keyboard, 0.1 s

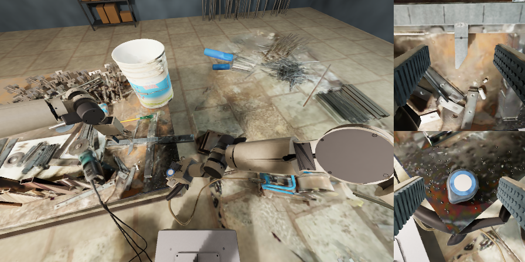R -113 614 190, -51 83 24, 43 0 90, 66. L -373 597 342, -1 100 6, 100 0 9, 61. Base. Head 0 56. Camera 697, 0 83 56, 100 0 0

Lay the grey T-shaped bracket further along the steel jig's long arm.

esc
